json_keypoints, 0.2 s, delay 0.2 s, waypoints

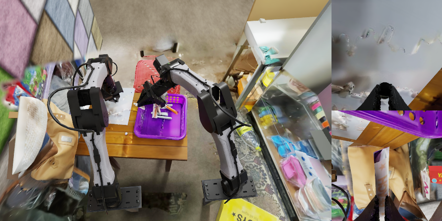R 346 108 144, -30 81 -50, -94 -34 1, 8. L 444 236 42, -1 -4 -100, 33 -95 3, 10. Camera -105 24 855, 50 -3 -87, -8 -100 -1
{"right": {"points": [382.3, 10.8, 204.9, 359.4, 112.7, 144.3, 333.5, 103.3, 144.6]}, "left": {"points": [445.8, 240.7, 162.1, 449.3, 221.4, 42.7, 439.4, 250.2, 41.7]}}

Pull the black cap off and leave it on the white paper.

{"right": {"points": [385.8, 12.1, 198.5, 359.9, 113.0, 137.9, 339.6, 105.6, 138.1]}, "left": {"points": [446.4, 238.8, 141.7, 449.1, 226.5, 21.7, 441.0, 250.8, 21.7]}}
